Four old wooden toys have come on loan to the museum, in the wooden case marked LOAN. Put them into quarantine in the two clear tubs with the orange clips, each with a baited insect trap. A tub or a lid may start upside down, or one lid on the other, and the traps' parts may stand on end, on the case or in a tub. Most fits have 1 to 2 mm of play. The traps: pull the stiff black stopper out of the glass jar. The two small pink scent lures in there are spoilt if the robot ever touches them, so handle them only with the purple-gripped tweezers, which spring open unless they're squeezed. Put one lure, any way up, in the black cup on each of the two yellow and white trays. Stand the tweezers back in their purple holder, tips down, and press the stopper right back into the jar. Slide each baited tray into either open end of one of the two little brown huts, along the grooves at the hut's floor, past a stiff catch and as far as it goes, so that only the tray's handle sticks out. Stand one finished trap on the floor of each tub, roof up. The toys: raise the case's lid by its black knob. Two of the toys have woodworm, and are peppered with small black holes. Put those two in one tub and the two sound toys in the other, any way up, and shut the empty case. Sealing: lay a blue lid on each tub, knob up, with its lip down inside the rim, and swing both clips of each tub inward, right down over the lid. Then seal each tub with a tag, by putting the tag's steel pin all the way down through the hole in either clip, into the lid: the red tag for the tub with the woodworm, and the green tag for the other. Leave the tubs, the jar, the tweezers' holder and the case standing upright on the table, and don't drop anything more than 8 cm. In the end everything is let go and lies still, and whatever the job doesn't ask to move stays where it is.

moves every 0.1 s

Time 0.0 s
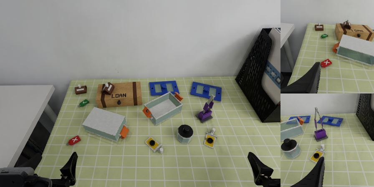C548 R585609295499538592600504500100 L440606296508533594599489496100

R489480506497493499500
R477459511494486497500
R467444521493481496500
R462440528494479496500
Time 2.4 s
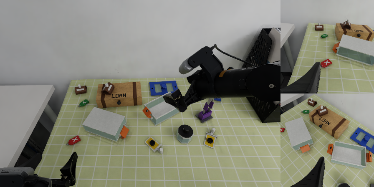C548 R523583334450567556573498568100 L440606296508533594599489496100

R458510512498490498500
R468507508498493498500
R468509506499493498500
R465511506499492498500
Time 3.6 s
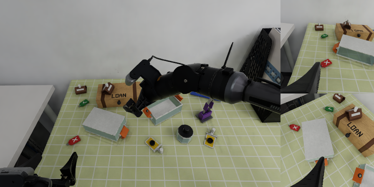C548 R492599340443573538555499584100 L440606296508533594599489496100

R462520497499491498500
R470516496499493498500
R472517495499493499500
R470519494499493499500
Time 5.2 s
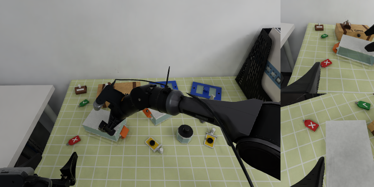C548 R467620335441577524537500593100 L440606296508533594599489496100

R492502496
R495500498
R496497499
R497496500
R497496500
R497496500
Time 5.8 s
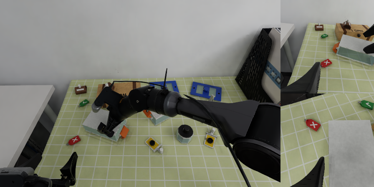C548 R466621334441577523537500593100 L440606296508533594599489496100

R497497500
R498499499
hold
hold
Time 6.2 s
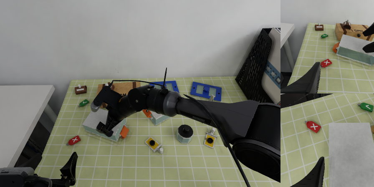C548 R465620334441577523536500593100 L440606296508533594599489496100

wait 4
R496506502
R493511503
R492513504
R493512503
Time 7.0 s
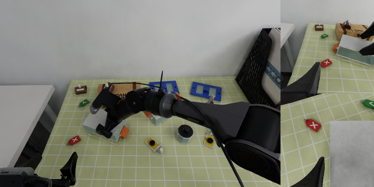C548 R464625334441578522536500593100 L440606296508533594599489496100

R494506503
R494503504
R494502505
R494503505
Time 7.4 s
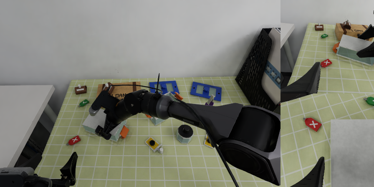C548 R463627335442578522536501593100 L440606296508533594599489496100

R494504505
R494504505
R495501505502500502500
R496498504502500502500
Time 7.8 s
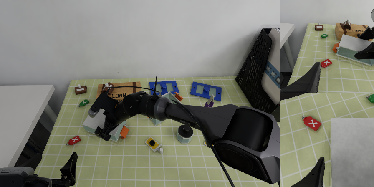C548 R462629335442579521535501594100 L440606296508533594599489496100

R497496504502500502500
R498495505502501502500
R498496504502501502500
R498496504502501502500
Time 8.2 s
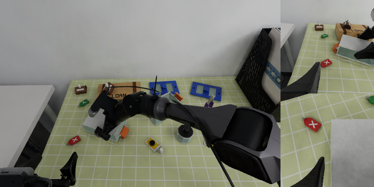C548 R461629335441578522535501594100 L440606296508533594599489496100

R499497504
R499498502
hold
hold
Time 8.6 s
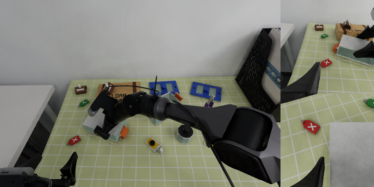C548 R461629336440577523536500593100 L440606296508533594599489496100

hold
R501500500500500500474
R501500500500500500474
R501500500500500500486
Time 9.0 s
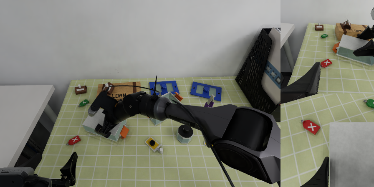C548 R461628336440577523536500593086 L440606296508533594599489496100

R501500500500500500488
R501500500500500500488
R501500500500500500488
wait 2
R501489500
R501478499
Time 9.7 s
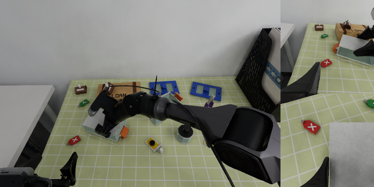C548 R461628336440577523535500593086 L440606296508533594599489496100

R503465498497502501490
R505452498495504503490
R503456501497503503490
R507464502493507506490
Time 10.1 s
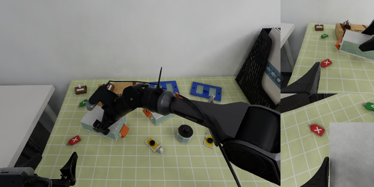C548 R462620334440578519538506592086 L440606296508533594599489496100

R513473502489511507490
R518479500484514509490
R520482497481515510490
R519483496480515510490 L502493506502503507500
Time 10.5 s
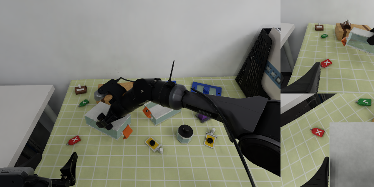C548 R468616333437576516549524584086 L440606296508533594599490496100

R518482496480515511490 L504486512504507514500
R518482496480515511490 L507479517506510519500
R518482496481515511490 L510474519508511520500
R518481495480514510490 L513473521509512520500
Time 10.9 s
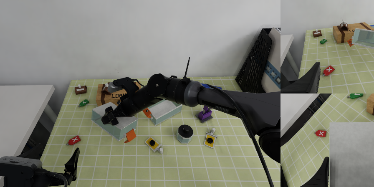C548 R474613331432572511559545567086 L442602301511532594599508486100

R517482495480514510490 L516474521509513520500
R517482494480514511490 L520476521510514519500
R517482494480514511490 L522478520510515519500
R517482494480514511490 L526480520510516518500
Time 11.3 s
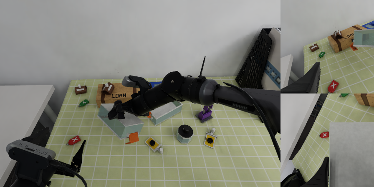C548 R481611330427568509564563545086 L447597307518528594591530473100

R517482494480514511490 L528481519510516517500
R517482493479513511490 L531483518511517516500
R517483492479513511490 L533484517511517515500
R517482492479513511490 L536486515511518515500
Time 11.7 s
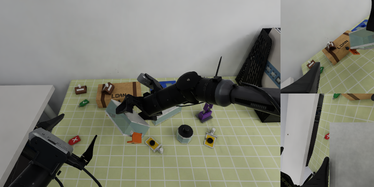C548 R487608329422562509563576519086 L457594312531524592577550461100

R517482492480513511490 L538488514512518514500
R517482492480513512490 L540491512512519513500
R516482492479513512490 L541492510512519511500
R516482492479512512490 L543493507512520510500
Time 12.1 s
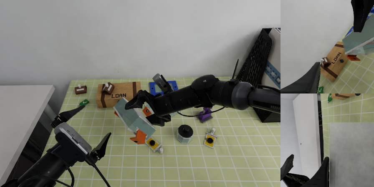C548 R494605327418556511556583492086 L469594315546521586560565452100

R516481492479512512490 L545495504512521510500
R515482491481511512490 L543497501511520508500
R512482492483510511490 L539499499510518506500
R509483492486508510490 L533499498509515504500
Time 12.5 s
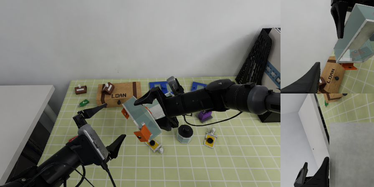C548 R499603326415551513545583468086 L481596315561519577542574448100

R504485494490504508490 L521497499506510501500
R502486494492502507490 L518496498506508500500
R502487494493501507490 L517498497505507500500
R502487494493502507490 L517498497505507500500
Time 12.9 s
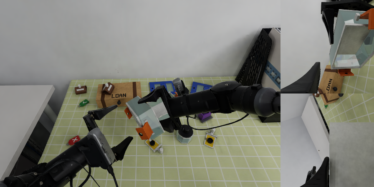C548 R502602325414549515540582459086 L486597314568518571535578448100

R502487494494502507490 L514498498504506500500
R501487494494501506490 L512497499503505499500
R501487495494501506490 L512497499503505500500
R500487495495500506490 L513498498503506500500
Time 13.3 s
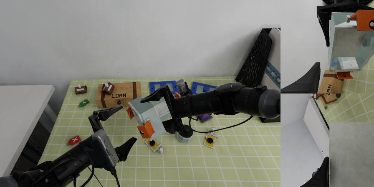C548 R503602325414548516536581453086 L489597314571517569532579448100

R500487495495500506490 L513498498504506500500
R499487495496499506490 L510497498503504499500
R498488495497499505490 L507496499502503499500
R497488495498498505490 L504496500
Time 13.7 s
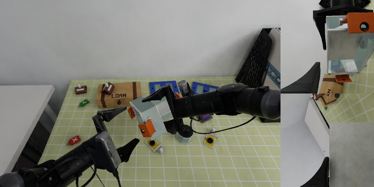C548 R504601325413547516534580450086 L492598313573516566529580448100

R497488495498498505490 L503496500
R497488495499498504490 L502497501
R497489495499498504490 L502497501
R497491496499498504490 L501497501
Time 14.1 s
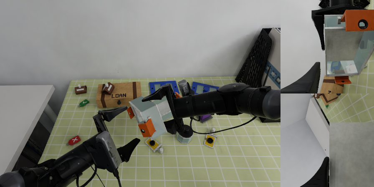C548 R503600324412545515533580450086 L492597313574516565529581448100

R498494498499498503490 L501498500
R499496500
hold
hold
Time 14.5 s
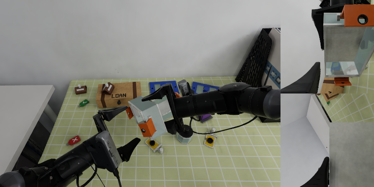C548 R503598323411544514532580449086 L492597313574515565529580448100

hold
hold
hold
hold
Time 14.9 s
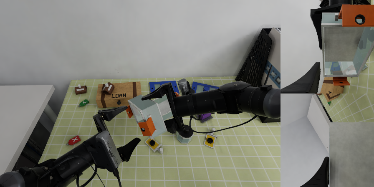C548 R503598323411543514531581450086 L492597313574515565529580448100

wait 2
L506500506500499499500
L511500510
L512499512501498498500
L510499511
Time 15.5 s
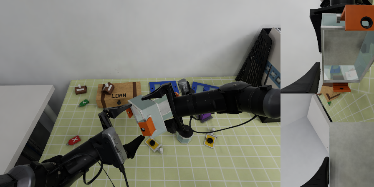C548 R503598324411543514531581450086 L496597316574514566531580448100

L508500509
L506500508
L506499507
L506499506
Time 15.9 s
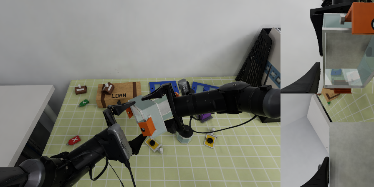C548 R503598323411543514531581450086 L498597318574513566532580449100

L506500506
L505501506
L503501504
L501501502
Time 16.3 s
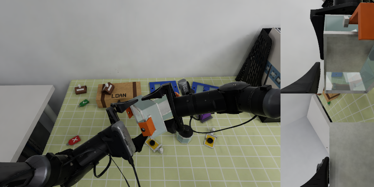C548 R503598323411543514531581450086 L500597319574513566532580449100

hold
hold
hold
L499501500500500501474
L500501500500500501474
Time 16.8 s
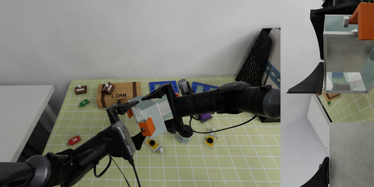C548 R503598323411543514532581450086 L500597320574512566532580449087

L500501500499500501485
L500502500499500501488
L499502500499500501488
L499502500499500501488
hold
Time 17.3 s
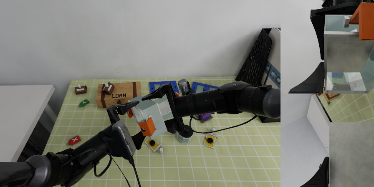C548 R503598324411543514531580450086 L500597320574513566532580449086

hold
hold
hold
R499500499501500499514
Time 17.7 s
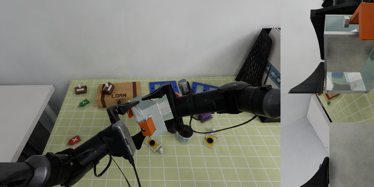C548 R503598324411543514531580449087 L500597320574513566532580449086

R499500500501500499514
R500500500501501500511
L500496500
L500496500
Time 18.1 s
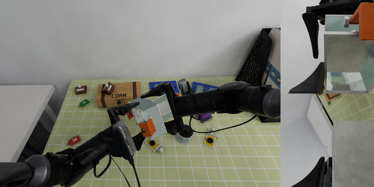C548 R503598324411543514532581450099 L500598320573516566530580448086

L501496499
R511496499 L498496505502497506490
R521492497 L494497512502495514490
R528489496 L491498518500493520490
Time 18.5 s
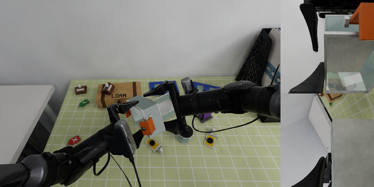C548 R506595324411543516530582451099 L499598322570521568525583449086

R532489494498499499500 L490499520498492523490
R535487491499498496500 L490499519495493522490
R538487489500497493500 L491495518495494519490
R532491489500497493500 L495492514496495513490
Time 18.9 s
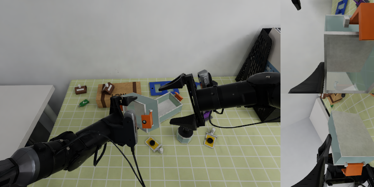C548 R517589322412544517533582453099 L495601327557542571505584445086

R532501490503497488500 L494493517494496513490
R533508491507496483500 L494494521492496515490
R537512491510496479500 L492495523489496516490
R538514492511495478500 L490500523487496518490
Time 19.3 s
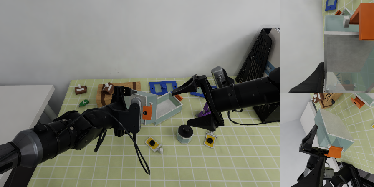C548 R527589319420557518548580463099 L493601333544559568493578437086

R539514492511496478500 L488503518485497518490
R539515492510496477500 L488505513484499518490
R540516492510496477500 L486506507483499516490
R541518492510496477500 L484508503483499516490
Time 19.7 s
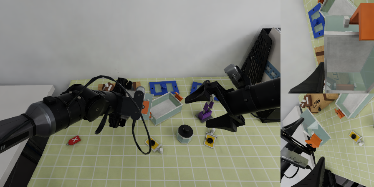C548 R538591317433571524567571477099 L488604337528578556478562425086

R541518492510497477500 L480512500483499517490
R541518492511497477500 L477515498484498517490
R542518493511497477500 L474520497485498519490
R543517495512497476500 L472523497485498520490
